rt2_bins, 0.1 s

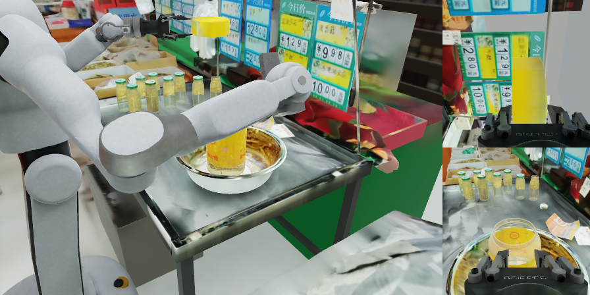R 535 -260 323, 25 83 -50, 96 -29 0, 37. L 598 201 471, 88 -47 1, -1 0 100, 54. Camera -8 -1005 702, 46 74 -49, 85 -53 0

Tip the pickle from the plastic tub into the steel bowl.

0 128 128 128 128 128 128 164 128 128 128 128 128 128 147
